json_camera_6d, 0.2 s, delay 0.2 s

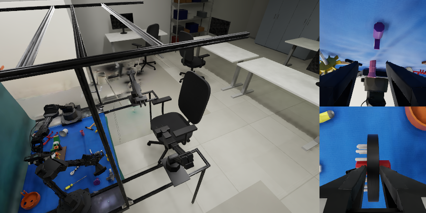R -797 432 1093, 16 97 18, -95 20 -25, 14. L -527 400 1250, -40 14 90, -80 43 -42, 30. Camera 1182, 0 -77 -63
{"right": {"position": [-0.797, 0.432, 1.093], "rotation": [0.283, 0.130, -0.950, -0.946, 0.200, -0.254], "gripper": 0.014}, "left": {"position": [-0.527, 0.400, 1.250], "rotation": [0.449, 0.892, 0.057, -0.798, 0.429, -0.423], "gripper": 0.030}}

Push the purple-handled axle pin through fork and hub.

{"right": {"position": [-0.797, 0.432, 1.093], "rotation": [0.282, 0.131, -0.950, -0.947, 0.200, -0.253], "gripper": 0.000}, "left": {"position": [-0.535, 0.418, 1.265], "rotation": [0.412, 0.911, 0.004, -0.814, 0.370, -0.449], "gripper": 0.030}}
